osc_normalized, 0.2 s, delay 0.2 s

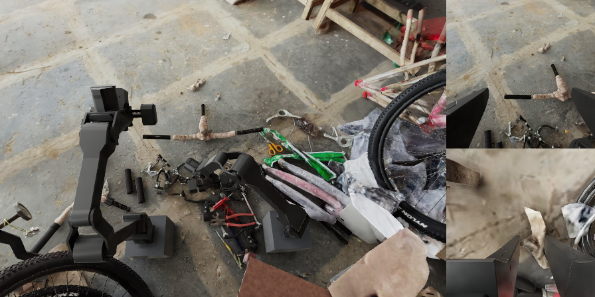R 225 38 18, 0 -1 -100, 14 -99 1, 23. L 350 269 486, 77 1 -63, 0 -100 -1, 86. Camera -132 -4 1119, 46 -3 -89, -5 -100 1

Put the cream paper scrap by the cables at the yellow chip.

[0.219, 0.029, 0.033, 0.013, -0.008, 0.048, 0.54, 0.000, 0.000, 0.000, 0.000, 0.000, 0.000, -1.00]
